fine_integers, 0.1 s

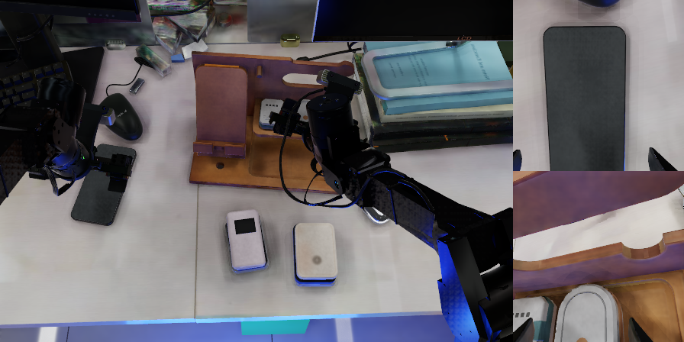R 524 -121 95, 83 14 -54, -9 -92 -39, 65. L 424 247 69, 26 -5 -97, -21 -98 0, 87. Camera -14 -13 854, 49 -2 -87, -3 -100 1
52433,-12141,9535,-24846,3802,-13105,6507,42370,24722,6896,30731,-3226,4085,8720

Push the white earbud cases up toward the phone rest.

52551,-11147,9766,-24736,3932,-13150,6618,42356,24716,6878,30731,-3230,4076,8780
